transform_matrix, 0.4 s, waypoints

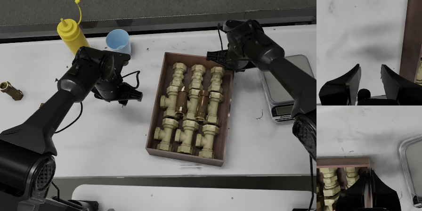R 413 -122 75, 17 -2 -98, -15 -99 0, 4. L 302 205 109, 4 3 -100, -24 -97 -4, 37. Camera 4 1 845, 35 11 -93, 4 -99 -11
right matrix: 0.973 -0.150 0.173 0.413 -0.149 -0.989 -0.024 -0.122 0.174 -0.003 -0.985 0.075; gripper: 0.004
left matrix: 0.971 -0.236 0.038 0.302 -0.238 -0.971 0.034 0.205 0.029 -0.042 -0.999 0.109; gripper: 0.037

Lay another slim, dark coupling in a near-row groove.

right matrix: 0.973 -0.149 0.174 0.413 -0.147 -0.989 -0.025 -0.122 0.176 -0.002 -0.984 0.075; gripper: 0.000
left matrix: 0.991 -0.135 0.014 0.291 -0.136 -0.990 0.029 0.362 0.010 -0.031 -0.999 0.104; gripper: 0.036
